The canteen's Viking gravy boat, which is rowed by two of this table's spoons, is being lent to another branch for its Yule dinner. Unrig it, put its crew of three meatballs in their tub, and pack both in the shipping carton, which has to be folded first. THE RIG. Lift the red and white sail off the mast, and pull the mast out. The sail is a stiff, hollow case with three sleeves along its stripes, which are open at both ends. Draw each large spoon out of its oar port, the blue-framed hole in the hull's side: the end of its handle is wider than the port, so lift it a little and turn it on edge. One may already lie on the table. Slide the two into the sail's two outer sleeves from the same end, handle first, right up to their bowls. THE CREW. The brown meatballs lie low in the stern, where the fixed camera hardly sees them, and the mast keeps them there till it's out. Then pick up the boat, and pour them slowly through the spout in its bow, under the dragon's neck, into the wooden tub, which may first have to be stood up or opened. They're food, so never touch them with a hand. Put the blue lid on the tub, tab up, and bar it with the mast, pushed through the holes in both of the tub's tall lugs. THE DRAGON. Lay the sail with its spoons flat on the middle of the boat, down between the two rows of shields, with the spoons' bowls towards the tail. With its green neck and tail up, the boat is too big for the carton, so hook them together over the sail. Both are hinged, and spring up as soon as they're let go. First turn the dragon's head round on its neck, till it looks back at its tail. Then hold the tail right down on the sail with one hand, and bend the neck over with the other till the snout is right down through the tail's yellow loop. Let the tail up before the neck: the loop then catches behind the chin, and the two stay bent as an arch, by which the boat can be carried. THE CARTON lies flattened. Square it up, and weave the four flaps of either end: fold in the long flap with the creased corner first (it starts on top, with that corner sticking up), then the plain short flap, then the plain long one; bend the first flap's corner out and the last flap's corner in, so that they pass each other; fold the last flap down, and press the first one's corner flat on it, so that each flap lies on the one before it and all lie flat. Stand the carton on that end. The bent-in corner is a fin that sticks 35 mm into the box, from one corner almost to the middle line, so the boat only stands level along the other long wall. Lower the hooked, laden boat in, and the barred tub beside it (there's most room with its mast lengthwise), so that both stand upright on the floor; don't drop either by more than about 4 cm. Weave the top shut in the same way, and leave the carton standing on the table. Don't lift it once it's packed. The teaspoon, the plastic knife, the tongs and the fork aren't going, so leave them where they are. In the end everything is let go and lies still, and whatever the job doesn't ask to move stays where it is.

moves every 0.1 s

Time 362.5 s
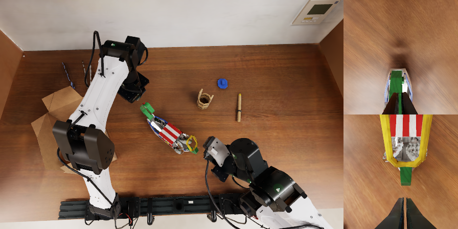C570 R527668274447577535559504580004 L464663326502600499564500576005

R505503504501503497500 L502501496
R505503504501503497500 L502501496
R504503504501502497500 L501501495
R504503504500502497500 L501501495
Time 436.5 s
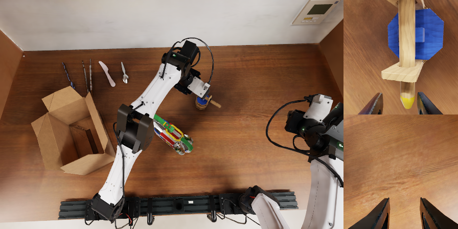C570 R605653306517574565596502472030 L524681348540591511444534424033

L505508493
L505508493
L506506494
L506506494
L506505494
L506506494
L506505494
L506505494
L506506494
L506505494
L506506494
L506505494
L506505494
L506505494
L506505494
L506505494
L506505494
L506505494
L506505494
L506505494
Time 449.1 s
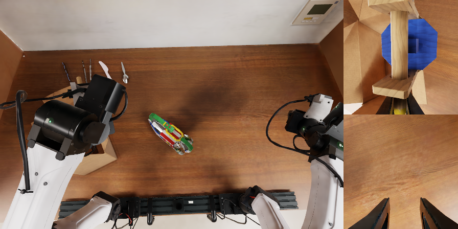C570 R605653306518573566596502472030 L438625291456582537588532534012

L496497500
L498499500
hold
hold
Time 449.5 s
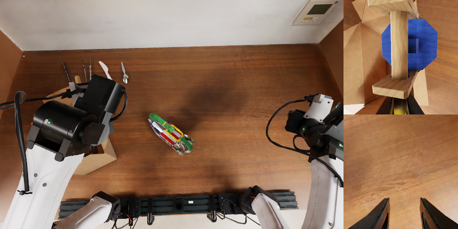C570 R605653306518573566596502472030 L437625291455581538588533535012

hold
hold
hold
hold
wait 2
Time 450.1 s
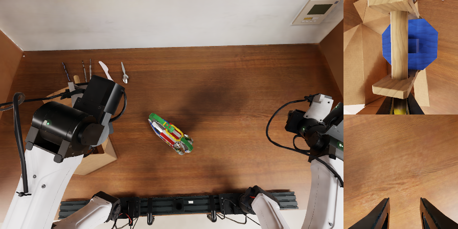C570 R605653306518573566596502472030 L437625291455580538588533535012

hold
hold
hold
hold
L487500493499497500490
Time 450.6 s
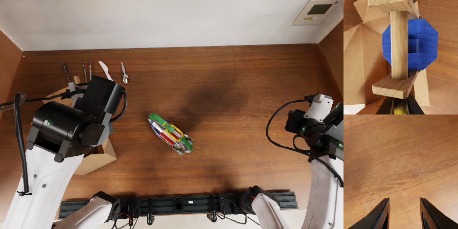C570 R605653306518573566596502472030 L436625291454581538587533535012

L473500486499494499490
L464500481498492499490
L464500479498492498490
L466503480496493498490
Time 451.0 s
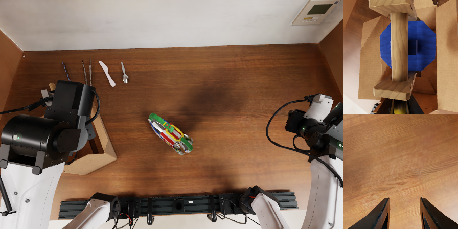C570 R605653306518573566596502472030 L423624285449580532582533547012

L467504481496494497490
L481504488496499497490
L487517496492502495490
L488530503488502493490
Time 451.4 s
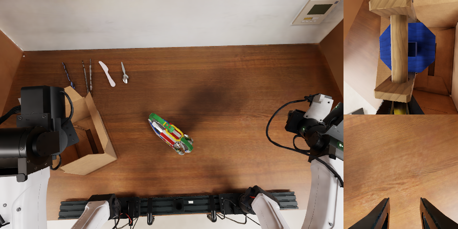C570 R605653306518573566596502472030 L414626280448582525579534551012

L490531504488502492490
L495536508488503491490
L497539510488503491490
L499537509489503491490
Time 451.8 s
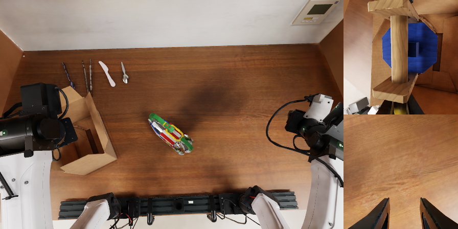C570 R605653306518573566596502472030 L410637282452587515580536547012

L499540508491503492490
L499541507494502493490
L501532504495502494490
L501533502495501494490
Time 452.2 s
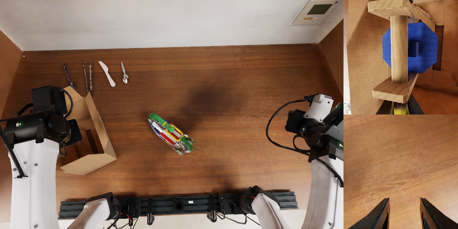C570 R605653306518573566596502472030 L408648284455589510582536544012

L499536503497501495490
L498542500496501495490
L498542498496501495490
L498540497497501495490
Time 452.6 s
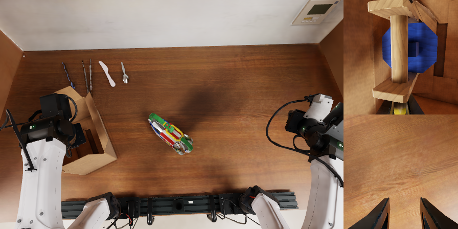C570 R605653306518573566596502472030 L406660284456589509582536544012

L497538496498501495490
L498537495498502495490
L499533496498502496490
L501523497498502496490
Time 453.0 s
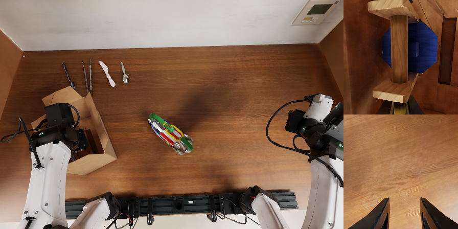C570 R605653306518573566596502472030 L404671283457590508582536544012

L502519498499502496490
L501518500499501496490
L502519499499501496490
L503515500499501496490
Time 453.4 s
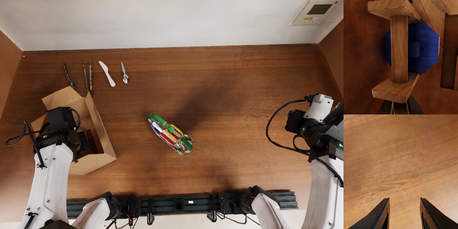C570 R605653306518573566596502472030 L403675282456590508583536543012

L503514499499501496490
L502513500499500496490
L502514500499500496490
L502515500499500496490
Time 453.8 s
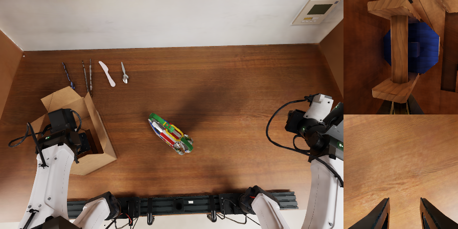C570 R605653306518573566596502472030 L403678282456590508583536543012

L503515499499500496490
L503512499499500496490
L503509499499501496490
L503507501499501496490
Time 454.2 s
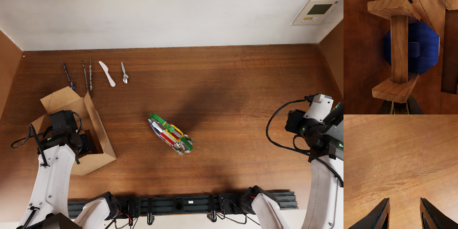C570 R605653306518573566596502472030 L402680282457590508583536543012

L503506501499500496490
L504506501499500496490
L503505501500500496490
L503505501500500496490
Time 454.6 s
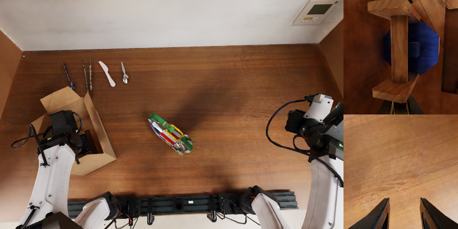C570 R605653306518573566596502472030 L402680281457590508583536543012

L504505501500500496490
L504505501500500496490
L503505501500500496490
L504505501500500496490
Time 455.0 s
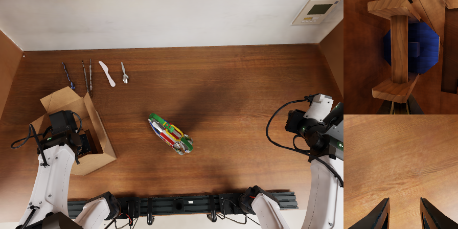C570 R605653306518573566596502472030 L402680281457590508583536543012

L504505501500500496490
L504505502500500497490
L504505501500500497490
L504505501500500497490
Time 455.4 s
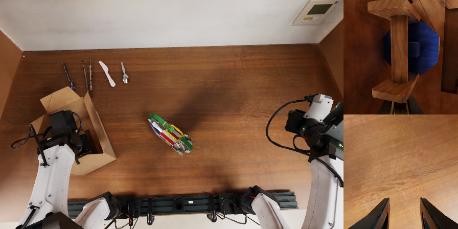C570 R605653306518573566596502472030 L402680281457590508583536543012

L504504501500500497490
L503504502500500497490
L503504502500500497490
L503504502500500497490
L503504502500500497490
L503504502500500497518
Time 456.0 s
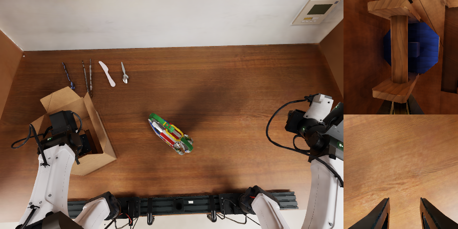C570 R605653306518573566596502472030 L402681281457590507583536543013

L503503502500500497518
L503502502500500497514
L502502502
L502501502
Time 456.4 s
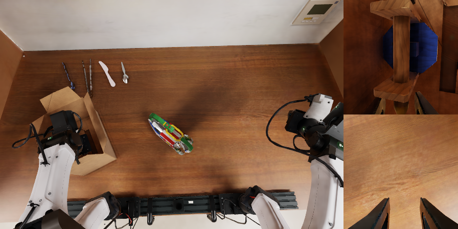C570 R605653306518573566596502472030 L403681281458591507584535542028

L502500502
L501500502
L501500502
L501500502
L501500502
L501500502
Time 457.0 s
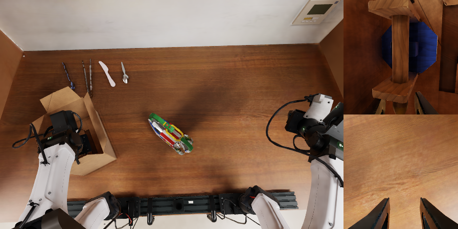C570 R605653306518573566596502472030 L403682281459591507584534542028

L501499502
L501498502
L500498502
L500498501
L500497501
L500498501
L500497501
L500498501
L504486501
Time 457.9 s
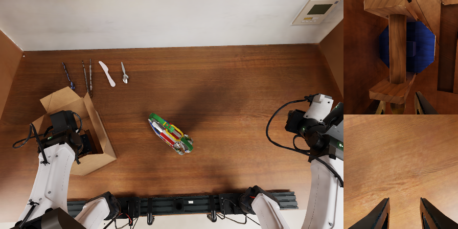C570 R605653306518573566596502472030 L403682281460592506584534542028

L507475500
L511463503503500501500
L513455505506500503500
L519445507509499505500
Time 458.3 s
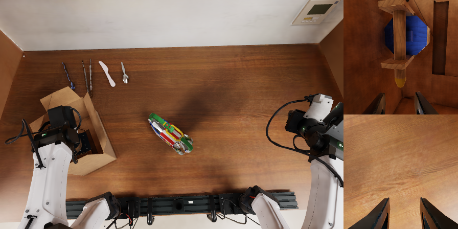C570 R605653306518573566596502472030 L407672280462592506585533541028

L522439507511499506500
L523434509513497507500
L523432509514496508500
L527436514515495506500
